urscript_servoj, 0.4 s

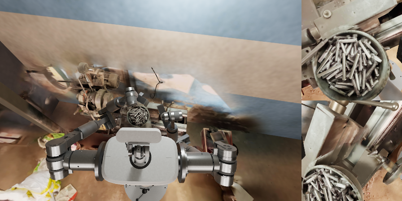R joints 129 -112 -109 -115 -23 132 76, 395 -131 315, 46 -1 -89, -83 -37 -42, 94. L joints -135 -109 150 -105 -22 124 -46, 477 39 379, 31 -16 -94, -53 -85 -3, 94. Camera -126 -36 1414, 51 0 -86, 2 -100 1
servoj([2.2545, -1.9570, -1.8980, -2.0020, -0.4063, 2.3026, 1.3257]) # right
rq_move(1) # right
servoj([-2.3508, -1.9018, 2.6206, -1.8308, -0.3889, 2.1616, -0.7944]) # left
rq_move(0) # left

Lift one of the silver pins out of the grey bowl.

servoj([-2.3821, -1.9034, 2.6184, -1.5982, -0.5198, 2.1171, -0.7497]) # left
rq_move(2) # left
